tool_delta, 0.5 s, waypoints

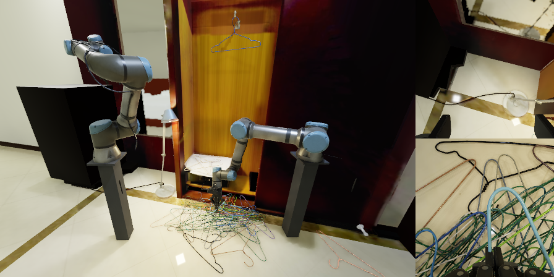R 82 980 1027, -1 90 -43, -85 22 48, 4. L -701 67 1307, -2 87 49, 100 0 3, 88. Camera 1149, 0 35 94, 100 -1 0

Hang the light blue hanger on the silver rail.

R531483423500500500496
